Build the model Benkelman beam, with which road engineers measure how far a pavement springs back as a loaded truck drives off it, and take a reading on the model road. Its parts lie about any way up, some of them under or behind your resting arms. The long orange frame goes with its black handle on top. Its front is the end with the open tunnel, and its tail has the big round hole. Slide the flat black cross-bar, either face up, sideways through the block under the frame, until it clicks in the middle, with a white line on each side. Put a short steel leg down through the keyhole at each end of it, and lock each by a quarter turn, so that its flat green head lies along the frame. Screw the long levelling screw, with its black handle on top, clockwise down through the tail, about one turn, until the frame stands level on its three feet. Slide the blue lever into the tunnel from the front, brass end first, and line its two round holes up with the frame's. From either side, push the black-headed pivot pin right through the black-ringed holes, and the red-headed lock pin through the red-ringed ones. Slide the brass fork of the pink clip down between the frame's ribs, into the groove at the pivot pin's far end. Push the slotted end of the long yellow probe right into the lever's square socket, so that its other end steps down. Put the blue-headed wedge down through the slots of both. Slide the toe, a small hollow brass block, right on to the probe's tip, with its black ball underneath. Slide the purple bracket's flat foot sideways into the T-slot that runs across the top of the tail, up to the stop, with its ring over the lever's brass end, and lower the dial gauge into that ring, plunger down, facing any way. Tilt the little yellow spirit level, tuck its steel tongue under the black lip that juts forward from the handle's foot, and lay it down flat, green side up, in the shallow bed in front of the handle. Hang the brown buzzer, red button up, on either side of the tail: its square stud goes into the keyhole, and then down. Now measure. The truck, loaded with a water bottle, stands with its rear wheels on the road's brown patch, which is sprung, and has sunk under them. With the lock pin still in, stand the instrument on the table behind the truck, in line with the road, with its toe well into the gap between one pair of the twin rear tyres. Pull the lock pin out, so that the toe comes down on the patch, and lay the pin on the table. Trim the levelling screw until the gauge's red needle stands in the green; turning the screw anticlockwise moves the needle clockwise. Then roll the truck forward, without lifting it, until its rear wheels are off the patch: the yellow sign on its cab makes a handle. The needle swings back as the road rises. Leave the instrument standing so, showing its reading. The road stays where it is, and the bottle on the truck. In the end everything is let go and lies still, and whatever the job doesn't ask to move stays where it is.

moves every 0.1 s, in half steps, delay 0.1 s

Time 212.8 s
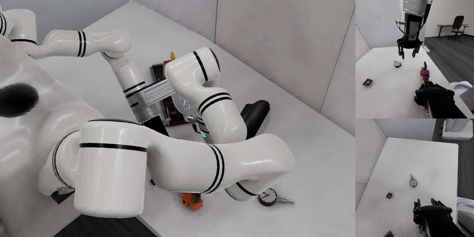C549 R532730409528596498454511412048e528657362 L500742418544564437418500443008e416671455

R563530525470470469509
R551538517481480479505
R538546504489490491500
R528548501
R520536497
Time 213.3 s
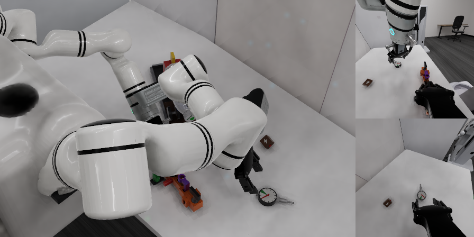C549 R547740412548586486474499404059e521655375 L500742418544564437418500443008e416671455

R514524497
R506512502
R502504502
hold
hold
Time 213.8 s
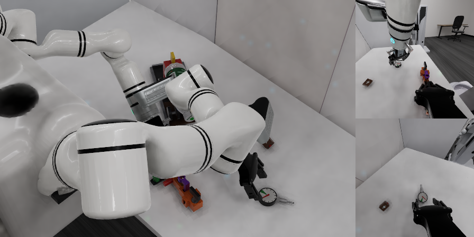C549 R549744411548587486473499404059e521657374 L500742418544564437418500443008e416671455

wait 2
R504508502
R510516501
R516528499502500500495
R520536497502500500495
R518534495
R514528495
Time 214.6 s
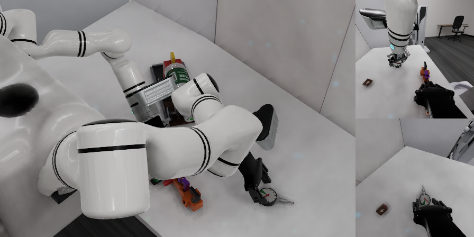C549 R553750411548587487474500404055e520658374 L500742418544564437418500443008e416671455

R508518498
R504510498
R502506500500500500495
R500502500500500500495
hold
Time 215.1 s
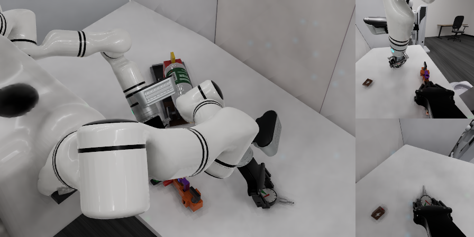C549 R554754411548587487474500404052e518659374 L500742418544564437418500443008e416671455

hold
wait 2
R500500498500500500494
R500500498500500500494
hold
hold
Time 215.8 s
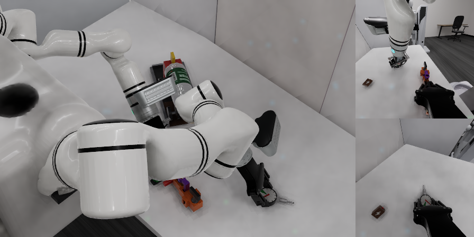C549 R554754411548587487474500403046e518659374 L500742418544564437418500443008e416671455

hold
hold
R502500500500500500460
R502500500500500500460
R500500500500500500460
R500500500500500500460
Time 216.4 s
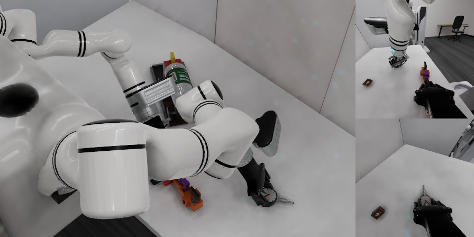C549 R554754410548587487474500404043e519659373 L500742418544564437418500443008e416671455

R500500500500500500460
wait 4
R500492500 L500492500
R500482500 L500484500
R502460496502502500490 L502464506500496500492
R503442490506504502490 L505446510500494500492
R514420467518512505490 L514430531500478500492
R523408447530520508490 L521422549502464504492
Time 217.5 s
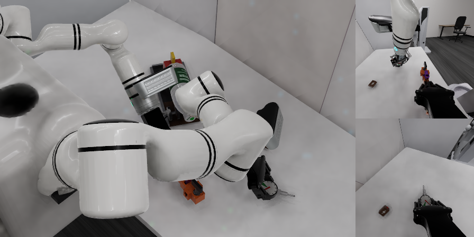C549 R553744410546588491473505404043e525656367 L501734420546565439421499439008e412670458

R534400426539528510490 L525422565504452504492e446484531
R534398422543530514490 L529424567504446506492
R523398435545534518490e518482347 L529436559504444506492
R513402449547536522490e493492362 L531444548504444504492
R489412477550536529490 L528456533504444504492
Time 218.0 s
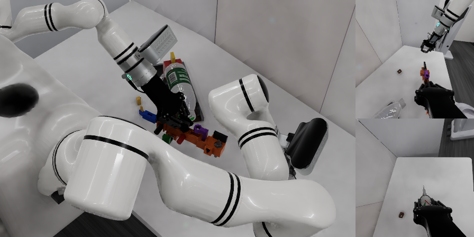C549 R558718398535592517448534422043e537650334 L508716434564569466458495409008e404668462

R480416495552538535490 L527462523504444506492
R467420522552538541490 L526468509504446506492
R461426528551538547490 L530470504504446504492
R451436551549534550490e467542490 L527482489502446504492
R443446563545532550490e469554514 L527492477502446506492
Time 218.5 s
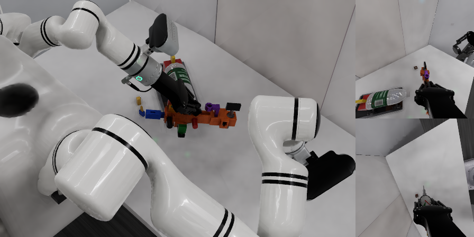C549 R552696401515585551414536465043e531652315 L513709440567574505512496401008e415672453

R430462584539526550490 L524506461502450506492e600478451
R431474594533520548490 L520512457502452506492e610440488
R427480608530516544490 L515508473506470504492
R424488614528514545490 L513500485506482502492
R429496604524512539490e448564577 L508500492502490502492e536466504
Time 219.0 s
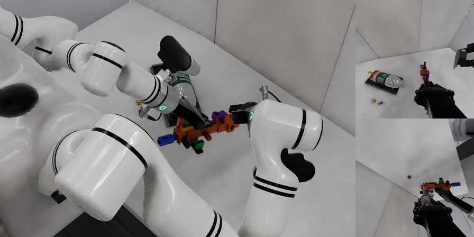C549 R536689423496568573400502493043e524664324 L517711433555578530550498414008e437666444

R439500591520512533490e436562573 L506498498e523470515
R457510554513506521490 L504496506
R477516521506500508490 L502496506
R496514502 L502498504e507484514
R498502502 L502498504e507484512
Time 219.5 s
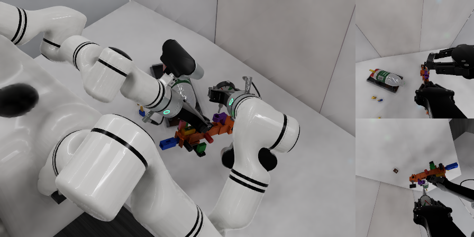C549 R526691437489558580401484498043e514674334 L517712432554578532553499415008e441662445

L502496504
hold
hold
hold
hold
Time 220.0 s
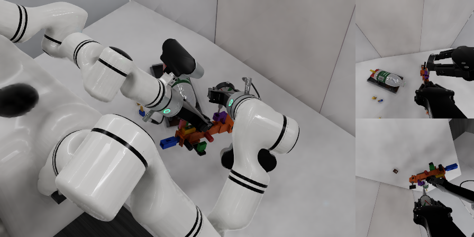C549 R526691437489558581401484498043e514675334 L518711433554578533553499415008e442660446

hold
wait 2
R498500502
R496500502500500498490
R496502502498502496490
R496504502
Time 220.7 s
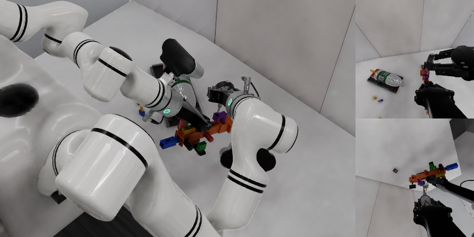C549 R525691437489558581401484498043e514675334 L517711433554578533553499415008e442660446

R496508500
R498510498498500498490
R500512496e488508507
R498512498e486508505
R496520496
